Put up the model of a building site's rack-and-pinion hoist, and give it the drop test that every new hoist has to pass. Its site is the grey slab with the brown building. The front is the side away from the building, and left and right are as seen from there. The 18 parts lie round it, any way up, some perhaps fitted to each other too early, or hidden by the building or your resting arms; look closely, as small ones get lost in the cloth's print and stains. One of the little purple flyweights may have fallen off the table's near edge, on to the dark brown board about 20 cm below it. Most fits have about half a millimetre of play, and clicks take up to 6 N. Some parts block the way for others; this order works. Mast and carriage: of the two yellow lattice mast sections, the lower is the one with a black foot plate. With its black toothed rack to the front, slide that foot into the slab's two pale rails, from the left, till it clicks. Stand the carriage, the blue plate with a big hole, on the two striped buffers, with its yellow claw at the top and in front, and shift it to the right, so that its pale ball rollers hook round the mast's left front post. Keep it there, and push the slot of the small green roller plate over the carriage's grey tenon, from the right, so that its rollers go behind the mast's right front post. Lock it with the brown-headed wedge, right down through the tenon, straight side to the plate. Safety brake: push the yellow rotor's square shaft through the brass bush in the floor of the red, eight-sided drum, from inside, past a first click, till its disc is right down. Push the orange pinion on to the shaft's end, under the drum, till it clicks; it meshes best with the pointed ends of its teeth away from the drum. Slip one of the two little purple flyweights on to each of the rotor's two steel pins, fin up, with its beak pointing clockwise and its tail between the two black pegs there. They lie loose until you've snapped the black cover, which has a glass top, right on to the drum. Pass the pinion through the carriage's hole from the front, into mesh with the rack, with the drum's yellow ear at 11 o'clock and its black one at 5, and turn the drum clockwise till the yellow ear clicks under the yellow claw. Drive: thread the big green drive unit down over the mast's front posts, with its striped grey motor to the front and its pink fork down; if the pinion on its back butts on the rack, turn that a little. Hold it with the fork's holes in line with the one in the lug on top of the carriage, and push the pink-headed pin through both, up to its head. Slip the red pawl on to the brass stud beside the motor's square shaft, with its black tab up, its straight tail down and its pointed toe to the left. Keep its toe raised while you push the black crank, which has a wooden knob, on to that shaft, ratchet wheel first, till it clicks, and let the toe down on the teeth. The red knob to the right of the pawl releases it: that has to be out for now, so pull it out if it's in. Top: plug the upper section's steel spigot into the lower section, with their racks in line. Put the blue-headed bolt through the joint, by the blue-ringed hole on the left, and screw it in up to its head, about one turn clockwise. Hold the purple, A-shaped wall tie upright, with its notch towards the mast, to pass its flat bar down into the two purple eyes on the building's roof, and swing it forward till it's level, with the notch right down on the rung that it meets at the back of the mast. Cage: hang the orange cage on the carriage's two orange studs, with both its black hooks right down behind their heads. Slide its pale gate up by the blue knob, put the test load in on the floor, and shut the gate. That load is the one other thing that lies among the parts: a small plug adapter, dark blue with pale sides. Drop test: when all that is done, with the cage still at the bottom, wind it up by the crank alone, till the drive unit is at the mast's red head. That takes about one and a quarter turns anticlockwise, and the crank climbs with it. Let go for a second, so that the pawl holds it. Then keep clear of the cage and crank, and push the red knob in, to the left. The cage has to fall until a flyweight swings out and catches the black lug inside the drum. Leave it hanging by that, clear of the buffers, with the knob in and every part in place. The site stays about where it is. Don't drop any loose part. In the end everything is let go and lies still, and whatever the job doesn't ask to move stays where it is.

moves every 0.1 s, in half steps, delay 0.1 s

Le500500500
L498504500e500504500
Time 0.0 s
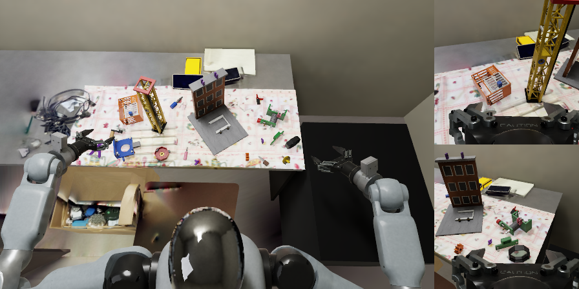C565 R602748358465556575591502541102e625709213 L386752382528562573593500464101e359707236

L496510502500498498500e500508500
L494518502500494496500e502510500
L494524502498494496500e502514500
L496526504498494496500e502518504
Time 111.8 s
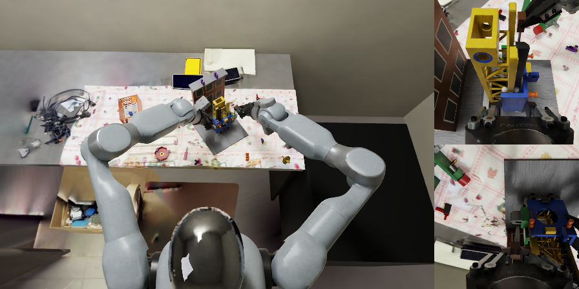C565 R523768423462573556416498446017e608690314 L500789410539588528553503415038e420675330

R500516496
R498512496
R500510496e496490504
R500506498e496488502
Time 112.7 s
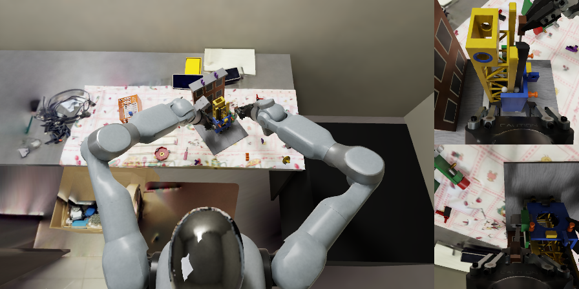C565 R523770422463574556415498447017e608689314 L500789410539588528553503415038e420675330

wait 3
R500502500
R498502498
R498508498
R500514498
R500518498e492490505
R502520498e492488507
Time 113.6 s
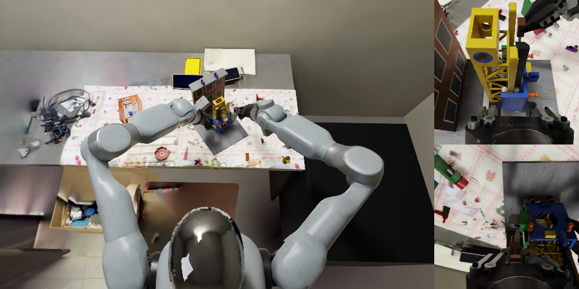C565 R523771422463574556415498447017e607689314 L500789410539588528553503415038e420675330

R502514498
R502514496
R502514496
R504514496
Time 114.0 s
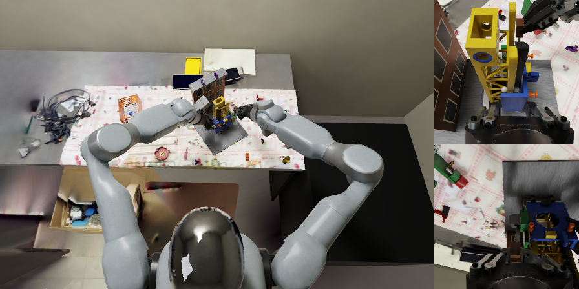C565 R522771423463573557415498447017e606687315 L500789410539588528553503415038e420675330

R504514496
R504514494
R504514494
R504514494
R504514496
R504514496
R504514494
R504514494
R504514494
R504510496
R506506494
R506502494
R504494496
R504500496
R504508498e496490502
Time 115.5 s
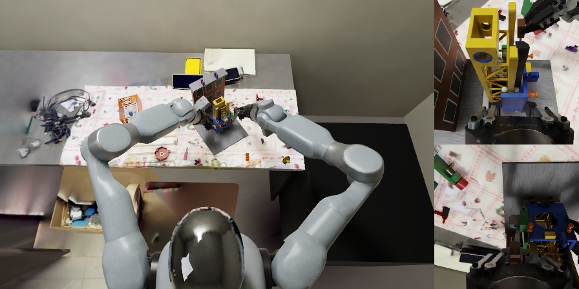C565 R523771422463574556415498447017e606687315 L500789409539588528553503415038e420675330

R504514500e494490504
R504516498
R504514496
R504510496
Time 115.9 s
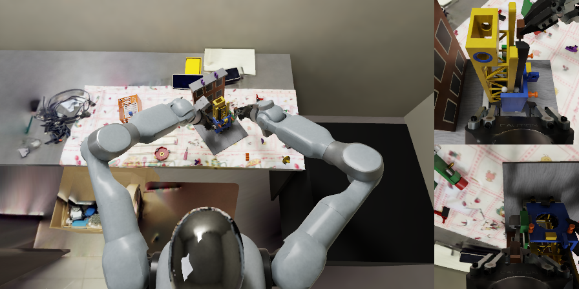C565 R523772423463573557415498447017e606685315 L500789409539588528553503415038e420675330

R502510496
R502510496
R502510496
R504508496
R504508496
R504506498
R504506498
R504506498
R502506496
R502506496
R502506498
R504506498
R504506498
R502506498
R502506496
R502512498504498502490
R502518500510496505490
R502522498506498506490
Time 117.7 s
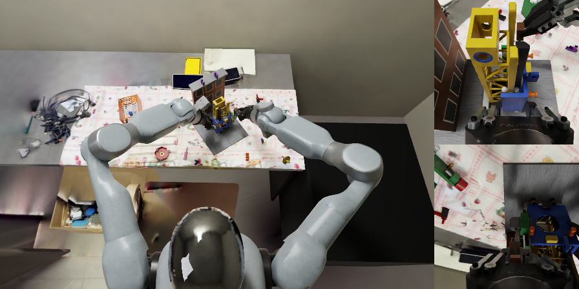C565 R523774422462572558416499446017e606686315 L500789410539588528553503415038e420675330

R498520496
R498514498
R498514500
R500514500
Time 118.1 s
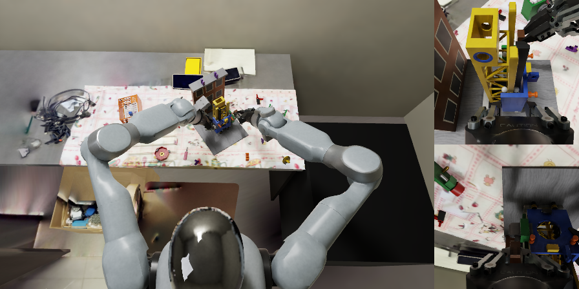C565 R523777422460570559416498446017e607689315 L500789410539588528553503415038e420675330

R498514500
R498510500
R500510500
R500512500
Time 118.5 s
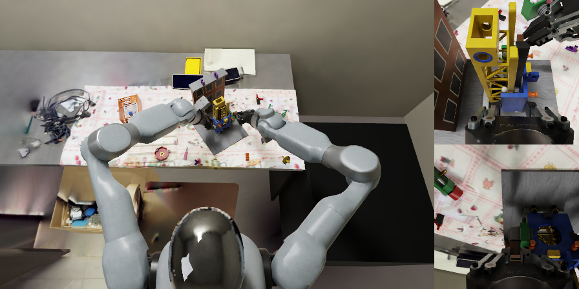C565 R523780422460570559416498446017e607690315 L500789410539588528553503415038e420675330

R500508500
R500504500
R500504500
R500504500
R500504498
R500504498
R500504498
R500504498
R500504500
R500504500
R500504498
R500504498
R500504498
R500502500500500500514 L500500500500500500514
R500500502500500500512 L498500500500500500512
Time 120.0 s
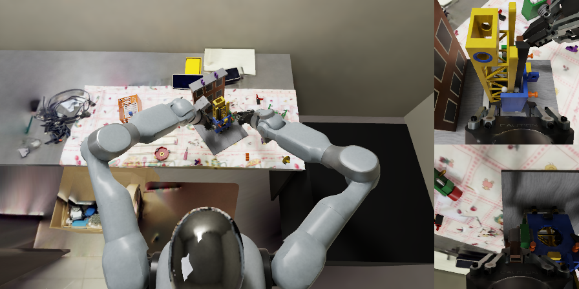C565 R523781422460570559416498446018e606690315 L500789410539588528553503415038e420675330

R500500500500500500509 L498500500500500500510
R498494502
R498494502
R498494502
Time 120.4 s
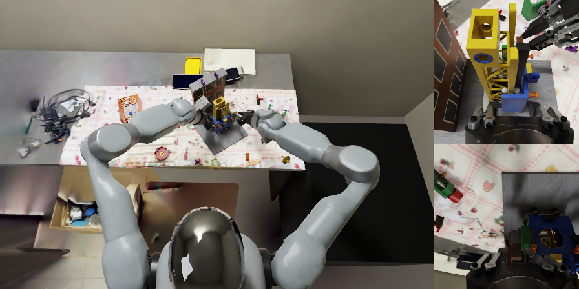C565 R523781422460570559416498446027e607690315 L500789410539587528553503415048e420675330

R498494502
R498494502
R498494502
R498496502
R498496502
R498496502
R498496502
R498496502
R498496500
R511476483
R524454466
R519464479
R501486492
hold
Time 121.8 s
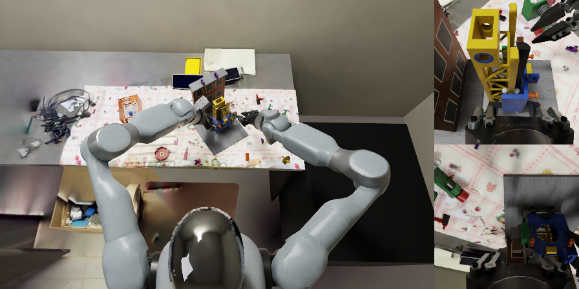C565 R526776418460570559416498446027e611688311 L500789410539587528553503415048e420675330

hold
hold
hold
R484500475500496500540 L494484494
R467500452500492500540 L485470491
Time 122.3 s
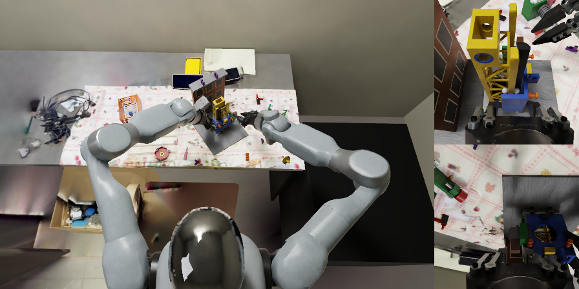C565 R525776417460570559416498445033e611688311 L500789410539587528553503415048e419675329

R456502439500490500540 L483464489
R469502458502494500529 L489480489
R467502458500492500517 L483484481
R461504448500490500508 L472482474e483466481
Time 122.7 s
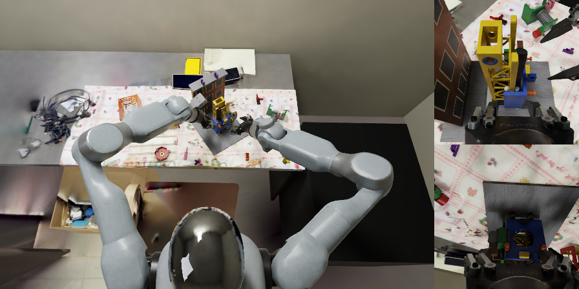C565 R518776407457570557419498441082e612688309 L497782408540587529553504415048e416670327

R454504441500490500500 L468476474e480460477
R469504458500494500500 L483486479
R465504460500492500500 L493498488
R457506453500490500500 L502504496
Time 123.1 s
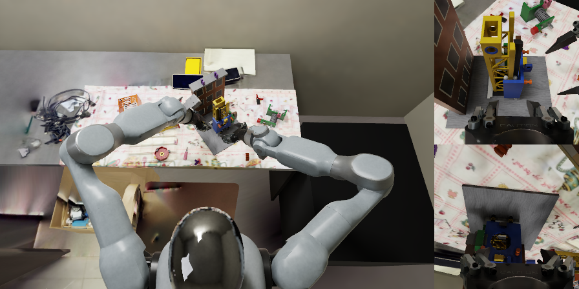C565 R511776398454570554423499436086e612688309 L491779404539587529553504415048e412665323

R446508443500488500500 L502502498
R463508458500492500500 Le514486501
R461510462500492500500 Le516486501
R451512457500490500500
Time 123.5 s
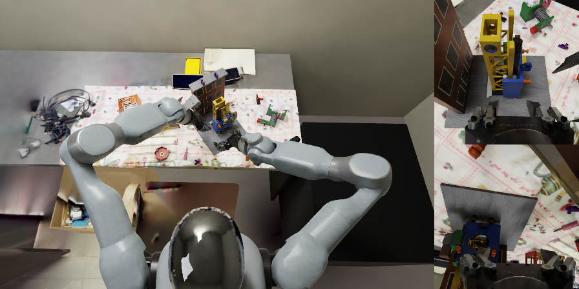C565 R503777390451570552427499432086e611688310 L491779404539587529553503416048e413664323

R440512446498486500500
R462508464500490500500
R458510471500490500500
R446514466500488500500
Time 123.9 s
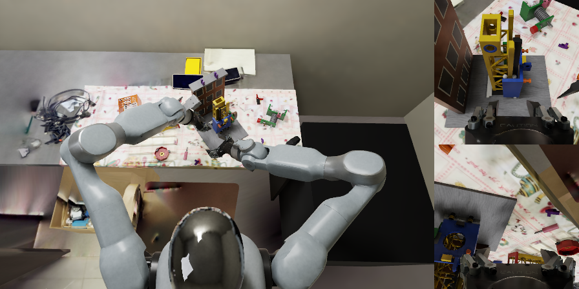C565 R493779382447570548432499426086e608689313 L491779404539587528553504416048e414663323

R435516458500486500500
R458510473500492500500 Le510492499
R455510479500490500500 Le510492499
R441514480500486500500
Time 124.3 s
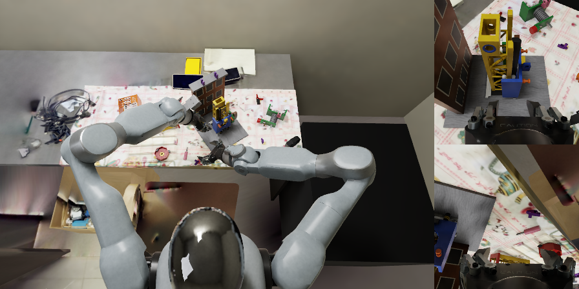C565 R483781375444570544438500421086e603690318 L492779404539587528553503415048e415662323

R428516475500484500500
R453510485500492500500
R451512493500492500500
R440518498500488500500
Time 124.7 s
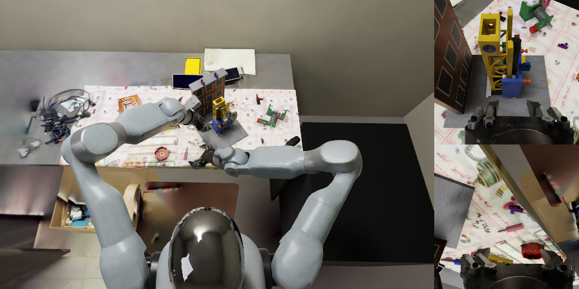C565 R472784371441571539445500416086e595692324 L492779404539587528553503415048e415662323

R427522495500484502500
R454514499502490500500
R454516507502492500500
R441520512500488500500
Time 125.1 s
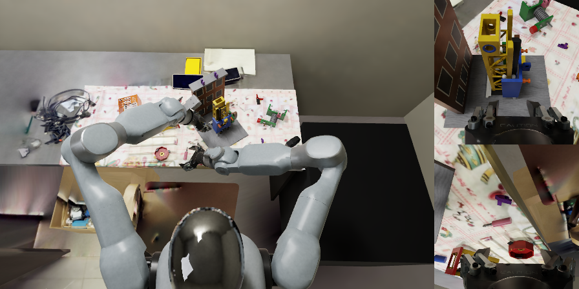C565 R460788371438571534453501412086e586694329 L492779404539587528553503415048e415662323

R435524514500486500500
R457516515500492500500
R467514516500494500500
R465514516500494500500
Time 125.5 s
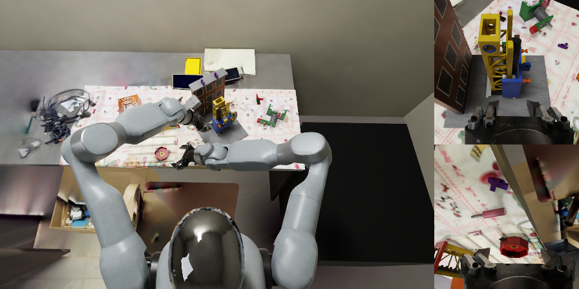C565 R450792372435571529460501408086e576697333 L492779404539587528553503415048e415662323

R467512516500494500500
R475510514
R481508511500496500500e486522503
R482508505e492522501
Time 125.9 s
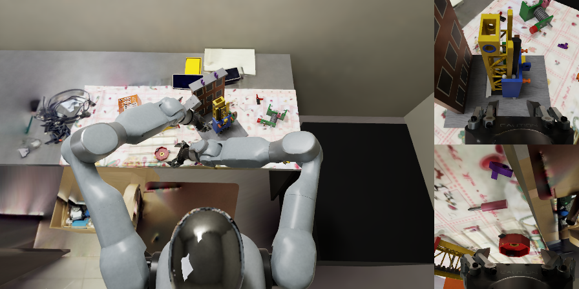C565 R444794375435571526464501407086e571698335 L492779404539587528553503415048e415662323

R484506507
R484504505500498500500
R484504505500496500500
R484506505
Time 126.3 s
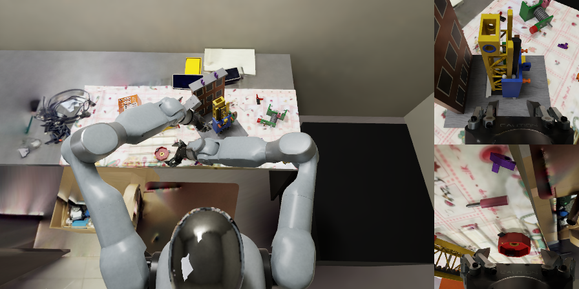C565 R441795376434571525466501406086e569701336 L492779404539587528553503415048e415662323

R490504505
R494502500e502516498
Re506514498
hold
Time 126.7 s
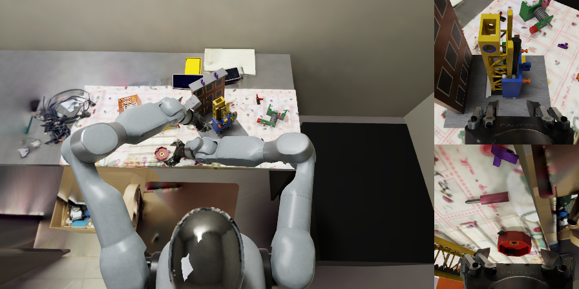C565 R440796377434571525467502406086e567702336 L492779404539587528553503415048e415662323

hold
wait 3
R490514505
R483524509
R480526507498502500500
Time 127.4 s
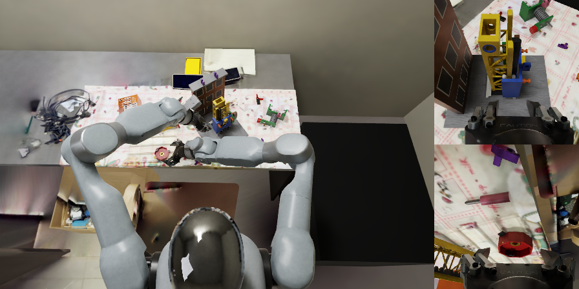C565 R439797378434571525466501406086e567704336 L492779404539587528553503415048e415662323

R488520507
R488516505e492526499
R486514503e494528496
R486512501
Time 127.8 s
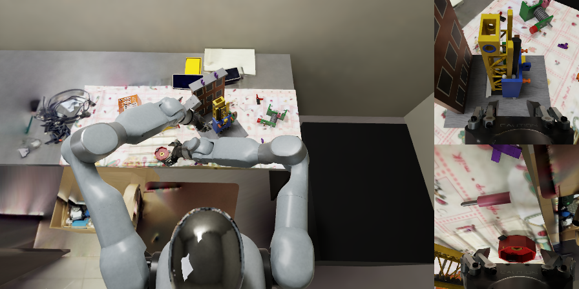C565 R436801379434571525466501406086e563708336 L492779404539587528553503415048e415662323

R486510501
R488510503
R486510501
R490506503e498520496
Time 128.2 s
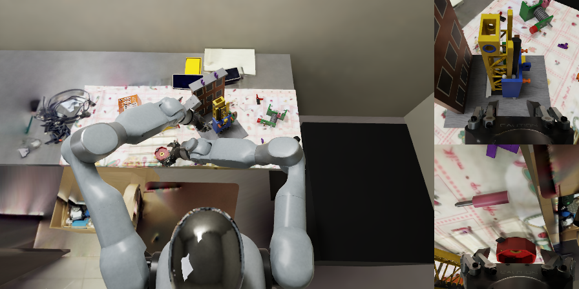C565 R434803380434571525465501406086e561711336 L492779404539587528553503415048e415662323

R494502500e502518496
R498500498
hold
hold
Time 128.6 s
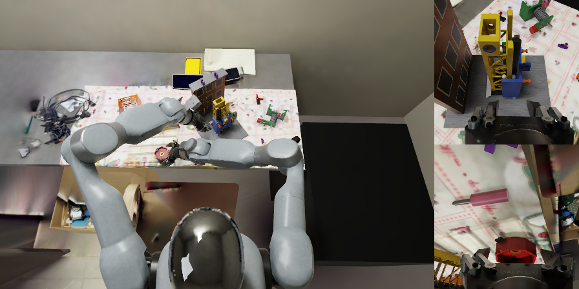C565 R433804380434571525466501406086e561713335 L492779404539587528553503415048e415662323

R500500500498500500460
R500500500498500500460
R500500500500500500460
R498500500500500500460
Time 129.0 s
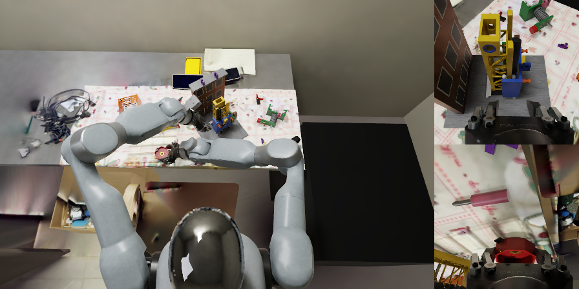C565 R433804380434571524466500406065e561713335 L492779404539587528553503415048e415662323

R498500500500500500460
R500500500500500500460
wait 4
R500476496498502500490
R502454494498504502490
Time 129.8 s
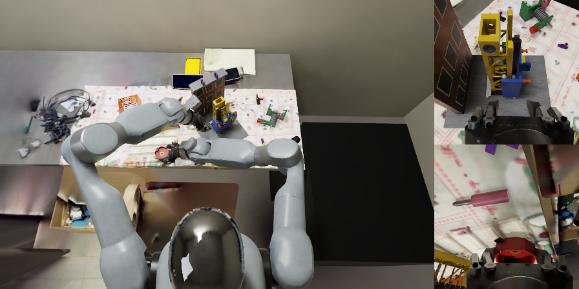C565 R433804380434572524465499406065e562713335 L492779404539587528553503415048e415662323

R511440481490514505490
R524444464480524505490
R525448456476526508490
R523448456476526508490
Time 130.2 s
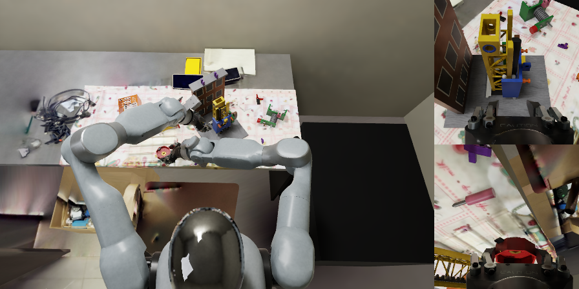C565 R438794376436573525453489413065e569711334 L492779404539587528553503415048e415662323

R523452458476528508490
R521450460476528508490
R524450464476528508490
R524450470476528508490
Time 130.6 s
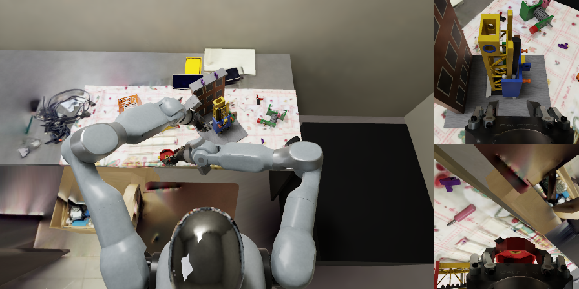C565 R444785368438575525436472429065e577712332 L492779404539587528553503415048e415662323

R524452474476526508490e528486492
R524452476478526507490e528484492
R527450484478528505490
R525450484478528505490
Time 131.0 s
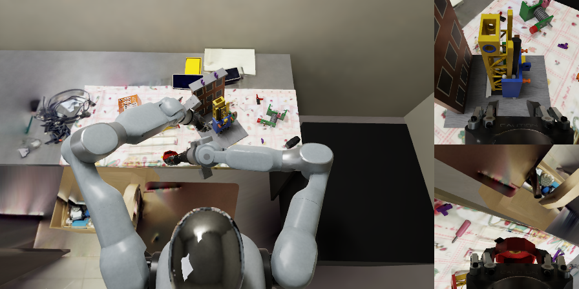C565 R450777363440577524425457450065e583711329 L492779404539587528553503415048e415662323

R527452490478528507490
R527452490478528507490
R528454494478530505490
R526454494478528505490
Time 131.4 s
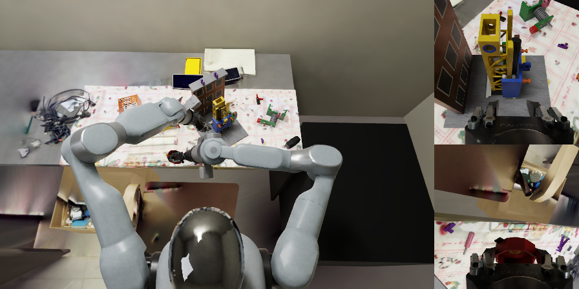C565 R456768360442578523419447476065e588709327 L492779404539587528553503415048e415662323

R528456498478528507490
R528456502478530507490
R528456504476530506490
R526456506476528506490
